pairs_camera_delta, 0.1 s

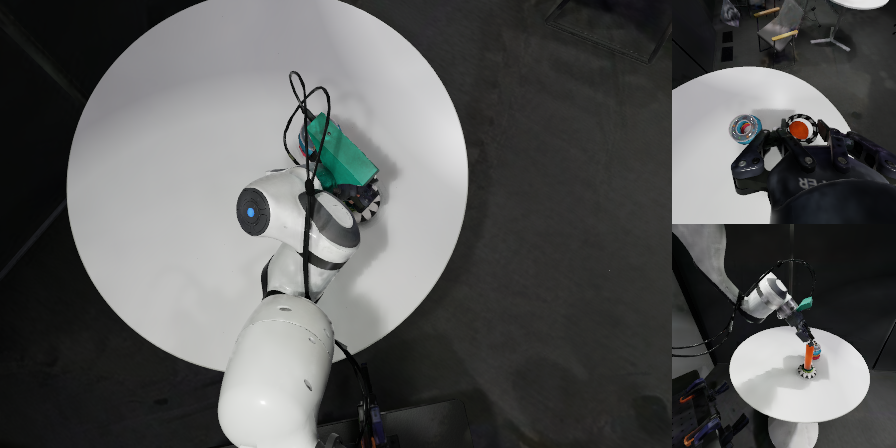R 49 -99 1129, 49 -25 84, 66 73 -18, 59. Camera 1294, -1 -22 -98

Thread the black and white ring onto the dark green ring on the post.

position x=-5 y=+3 z=+12 rotation rx=+1.0 ry=+0.1 rz=+0.3 grip=-40
